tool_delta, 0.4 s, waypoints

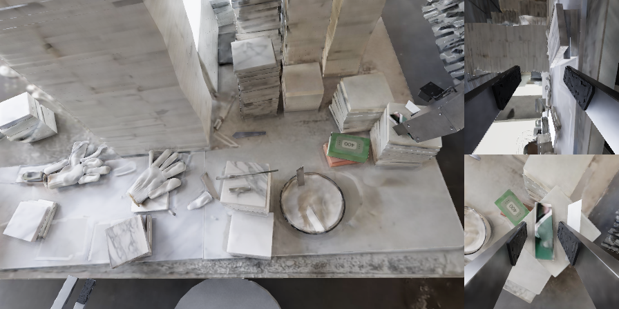R 304 537 311, -18 94 29, 85 0 53, 43. L -442 621 1, 25 7 97, -2 100 -7, 60. Camera 696, -13 89 44, 99 15 0

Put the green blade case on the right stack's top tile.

R507494437500500500521 L500500500500500500501
